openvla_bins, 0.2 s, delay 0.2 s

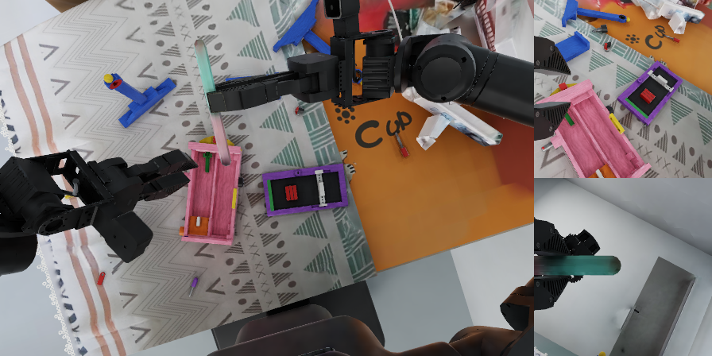R -70 -110 484, -94 27 -21, -31 -40 86, 23. L -147 -14 625, 52 -22 82, -50 70 51, 33. Camera 808, 1 1 -100

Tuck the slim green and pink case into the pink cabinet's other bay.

128 128 128 128 128 128 0 129 128 121 111 148 114 86
